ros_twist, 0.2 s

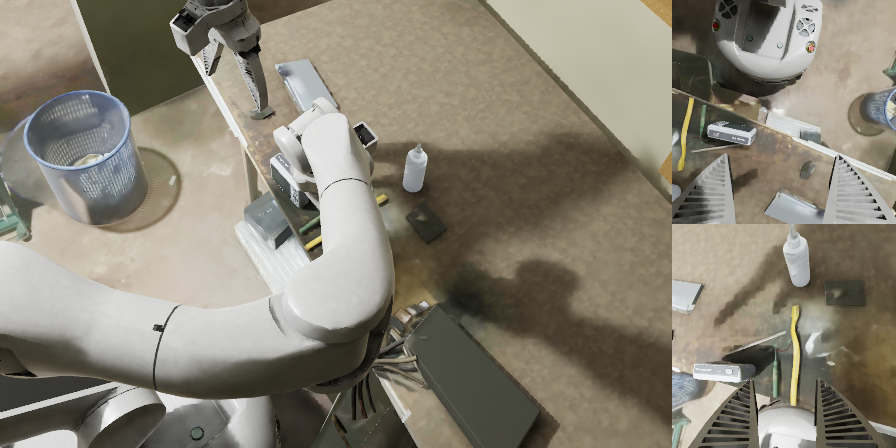R 520 -69 121, 25 23 -94, 5 -97 -23, 70. L 504 181 209, 0 0 -100, -20 98 0, 118. Camera 97 -619 1127, 34 42 -84, 79 -61 1

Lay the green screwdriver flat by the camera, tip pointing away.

finished: true
